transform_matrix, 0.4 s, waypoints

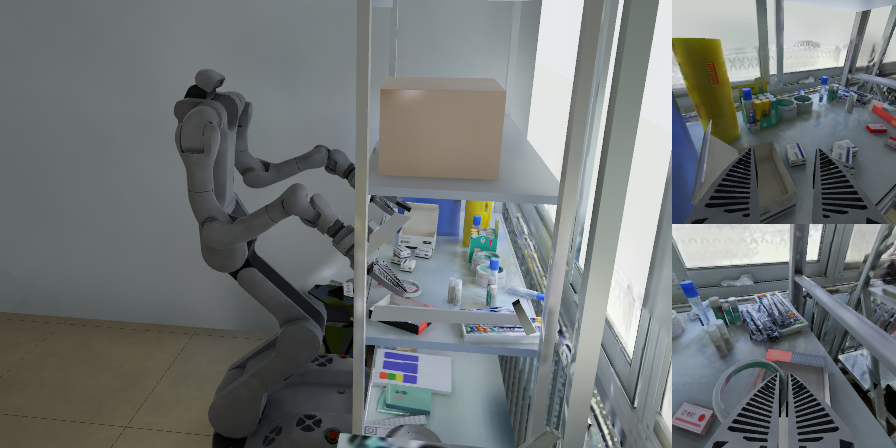R 353 -361 78, 75 -28 -60, -35 -94 0, 8. L 359 163 137, 76 -51 -41, -56 -83 0, 78. Base. Camera 308 -1878 828, -9 94 -34, 100 9 0
right matrix: 0.564 -0.349 0.749 0.353 -0.210 -0.937 -0.279 -0.361 0.799 0.000 -0.601 0.078; gripper: 0.008
left matrix: 0.340 -0.558 0.757 0.359 -0.231 -0.830 -0.508 0.163 0.912 -0.002 -0.411 0.137; gripper: 0.078
base: 0.000 0.000 0.000

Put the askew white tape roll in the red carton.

right matrix: 0.575 -0.371 0.729 0.333 -0.223 -0.928 -0.297 -0.389 0.787 0.008 -0.617 0.065; gripper: 0.000
left matrix: 0.340 -0.558 0.757 0.359 -0.232 -0.830 -0.507 0.163 0.911 -0.003 -0.411 0.137; gripper: 0.080
